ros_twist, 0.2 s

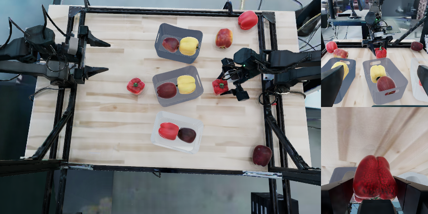R -20 -215 66, -25 62 -74, -94 -34 3, 59. L 4 221 280, 1 -99 -16, -100 -1 0, 80. Camera -309 25 959, 21 1 -98, 3 -100 0

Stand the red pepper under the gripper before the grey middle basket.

right_twist: {linear: {x: 0.001, y: 0.002, z: -0.021}, angular: {x: -0.02, y: -0.02, z: 0.00}}
right_gripper: {position: 0.017}
left_twist: {linear: {x: 0.000, y: 0.000, z: 0.000}, angular: {x: 0.00, y: 0.00, z: 0.00}}
left_gripper: {position: 0.080}
